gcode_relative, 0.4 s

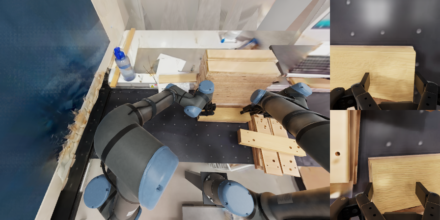R 468 -569 78, 0 26 -96, 1 96 26, 73. L 470 -267 77, 0 -25 -97, 1 97 -25, 75. Camera 116 -3 811, 44 3 -90, 4 -100 -1

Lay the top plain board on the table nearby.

T1 G91 G1 X-4.8 Y3.7 Z22.0 A0.0 B0.0 C0.0 S72.5
T2 G91 G1 X-4.3 Y-0.1 Z21.0 A0.0 B0.0 C0.0 S74.7
